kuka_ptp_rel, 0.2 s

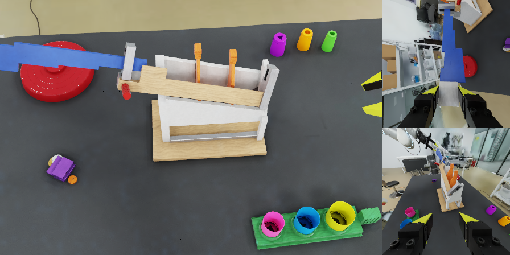R joints -32 -22 42 111 -15 50 -62, 595 -274 226, 19 77 -61, 97 -24 0, 46. L joints -1 -11 17 111 36 89 111, 669 419 326, 81 -18 -55, -51 23 -83, 36. Camera 182 68 842, 52 -3 -85, -7 -100 0

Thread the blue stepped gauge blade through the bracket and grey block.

R: GRIP(45.5)
L: PTP_REL {A1 -4.74, A2 -2.31, A3 3.86, A4 -1.71, A5 6.31, A6 0.08, A7 -7.81}
L: GRIP(23.4)
